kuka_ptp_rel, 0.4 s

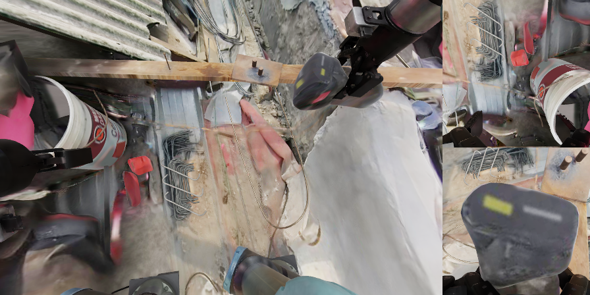R joints 58 -89 75 -78 -84 69, 505 -337 525, 8 8 -99, 98 -18 7, 80. L joints 73 -126 112 -102 -81 -15, 374 278 517, 46 3 -89, -1 100 2, 88. Camera 209 10 887, 38 -10 -92, -12 -99 6

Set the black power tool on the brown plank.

R: PTP_REL {A1 0.39, A2 1.70, A3 -2.17, A4 0.33, A5 0.17, A6 0.48}
R: GRIP(39.1)
